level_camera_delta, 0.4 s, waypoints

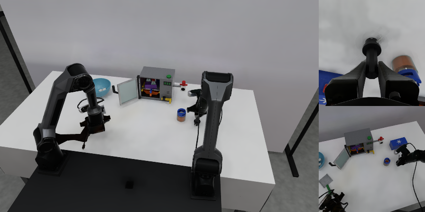R 199 815 882, -7 94 34, -98 0 -19, 18. L -332 825 863, -29 56 77, -93 1 -36, 38. Camera 888, 0 65 76, 100 0 0

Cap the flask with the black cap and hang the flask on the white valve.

R463385565510549507482 L500500500500500500501
